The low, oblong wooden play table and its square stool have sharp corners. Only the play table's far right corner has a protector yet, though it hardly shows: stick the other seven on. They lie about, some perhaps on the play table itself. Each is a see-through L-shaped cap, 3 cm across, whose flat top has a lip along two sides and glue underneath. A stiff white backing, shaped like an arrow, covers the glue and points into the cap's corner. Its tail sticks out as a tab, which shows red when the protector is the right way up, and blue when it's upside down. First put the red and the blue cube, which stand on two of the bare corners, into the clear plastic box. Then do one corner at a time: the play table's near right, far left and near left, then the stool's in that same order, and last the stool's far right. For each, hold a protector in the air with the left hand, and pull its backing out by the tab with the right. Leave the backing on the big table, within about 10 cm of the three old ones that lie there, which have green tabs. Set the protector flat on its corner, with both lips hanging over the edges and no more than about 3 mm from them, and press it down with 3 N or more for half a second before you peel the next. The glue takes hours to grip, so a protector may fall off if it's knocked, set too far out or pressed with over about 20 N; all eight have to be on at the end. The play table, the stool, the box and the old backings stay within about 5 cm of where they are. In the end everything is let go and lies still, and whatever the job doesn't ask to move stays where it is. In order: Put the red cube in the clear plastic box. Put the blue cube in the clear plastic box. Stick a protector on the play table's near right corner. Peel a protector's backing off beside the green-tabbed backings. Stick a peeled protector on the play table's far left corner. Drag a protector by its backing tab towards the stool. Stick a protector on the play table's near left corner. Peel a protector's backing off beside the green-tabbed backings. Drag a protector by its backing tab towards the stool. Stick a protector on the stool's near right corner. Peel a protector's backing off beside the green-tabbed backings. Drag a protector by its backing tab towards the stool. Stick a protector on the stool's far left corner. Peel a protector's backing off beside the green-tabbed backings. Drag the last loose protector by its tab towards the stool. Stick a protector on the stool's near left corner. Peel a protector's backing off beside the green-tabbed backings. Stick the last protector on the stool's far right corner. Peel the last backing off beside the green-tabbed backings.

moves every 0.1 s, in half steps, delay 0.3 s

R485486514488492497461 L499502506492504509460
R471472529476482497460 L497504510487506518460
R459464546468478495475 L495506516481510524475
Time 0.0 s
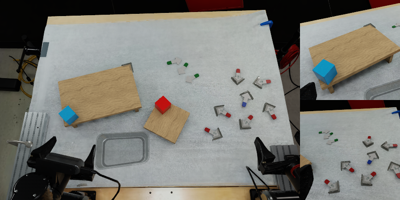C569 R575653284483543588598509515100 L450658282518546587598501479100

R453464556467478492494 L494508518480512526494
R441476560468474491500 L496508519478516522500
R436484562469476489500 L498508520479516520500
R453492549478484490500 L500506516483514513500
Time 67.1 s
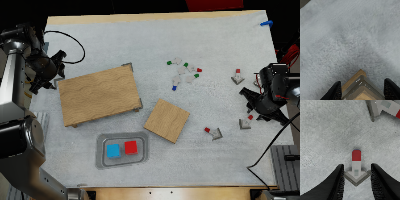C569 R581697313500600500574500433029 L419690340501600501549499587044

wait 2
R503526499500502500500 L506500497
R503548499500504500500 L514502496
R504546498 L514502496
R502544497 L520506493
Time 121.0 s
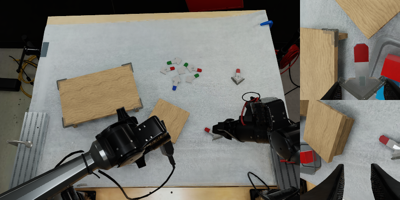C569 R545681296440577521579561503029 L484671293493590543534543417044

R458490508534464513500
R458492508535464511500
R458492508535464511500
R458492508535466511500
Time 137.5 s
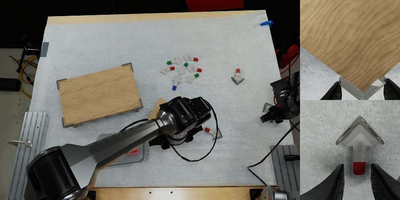C569 R601706312500600499593500537029 L515695291501600500596499530044

L494522506500498504490
L492522502499498506490
L490526501496498507490
L488530500495498509490
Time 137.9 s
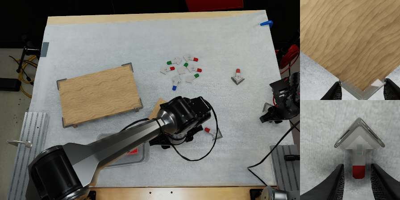C569 R601707313500600500593500537029 L516696291501600499596500530044

L487532499495498509490
L487532499495498509490
L487532499497498510490
L487532499497498510490
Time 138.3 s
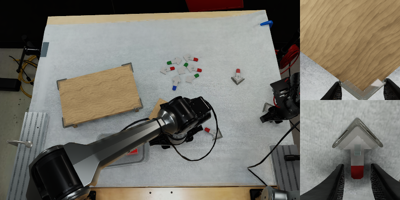C569 R602707313501600500593499536029 L516696291500600499596500530044

L487532499495498509490
L487532499495498509490
L488532497495498509490
L487532499497498510490
L487532499497498510490
L487532499495498509490
L487532499495498509490
L488532497495498509490
L487532499497498510490
R500500500500502500472 L494512503501498503517
R498500499500502500472 L501492510504498498517
R500500500500500500486 L499490509504498498515
R500498500500500500490 L502484508
R500498500500500500490 L497460512
R500498500500500500490 L494438515
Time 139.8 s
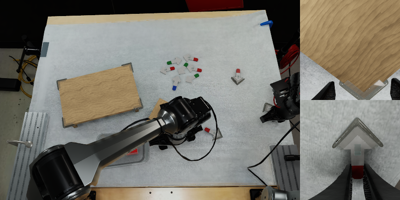C569 R602707313501600500593499536011 L515696291500600499595500530059

R482474492 L487434522501494498500
R464452483 L479444527501490498500
R457444479 L479462527501488498500
R443458471500496500490 L480470526503490499500
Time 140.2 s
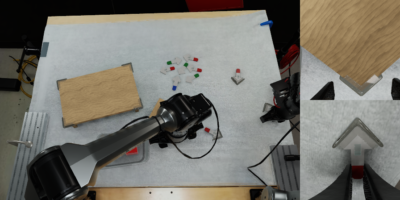C569 R602707313501600500593499536011 L515691292501600499595500530060

R431476464 L480474526503490499500
R422488459500494500490 L480474526503490499500
R418492458 L483476525503490499500
R419494459499496502490 L484478523503490499500
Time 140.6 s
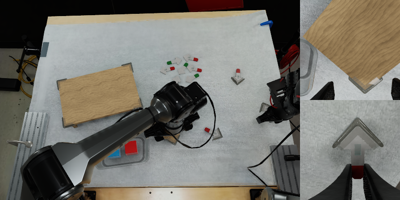C569 R594700310501600501593499536011 L512686296500600499593500535060

R418494461499496502490 L484478523503490499500
R419494459500496500490 L485480521503490499500
R418494458500496500490 L485480521503492499500
R419494459500496500490 L486482520501492498500
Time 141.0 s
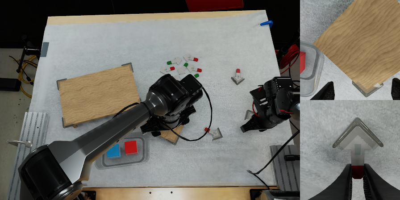C569 R581700303500600500592499539011 L510684299500600499592500540060

R419494459499496502490 L487482518501492498500
R420494458499496502490 L488484516503492499500
R420494458502496501490 L488484516503494499500
R420496458502496501490 L490486513503494499500
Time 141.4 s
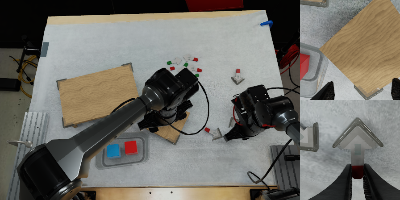C569 R568700297500600500591500542011 L508682302500600499590501543060

R420496458 L495488509
R428496464502498501490 L496488507
R432500469502498501490 L497490505
R437502477502496501490 L497490505
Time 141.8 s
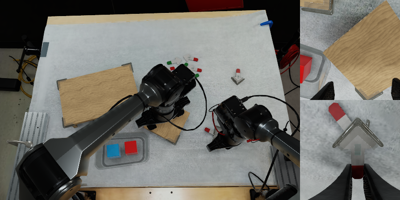C569 R555700290500600500589500545011 L506682303500600498589501545060

R445504484 L497490505
R455508490 L498490503
R464512495 L498494503
R470514496
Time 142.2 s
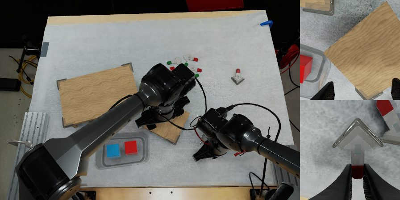C569 R545701284500600499588500547011 L506681304500600499589501546060

R475512499
R483512501503498502490
R489512503
R492516502
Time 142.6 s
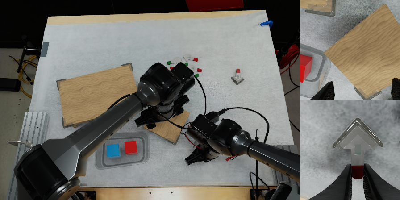C569 R540703282500600499588500547011 L506680304501600499589500546060

R496518500
R497516498
R498508499
R497504501
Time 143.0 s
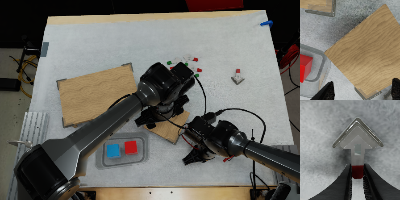C569 R538705282499600500588501548011 L506680304501600499589500547060

hold
hold
hold
hold
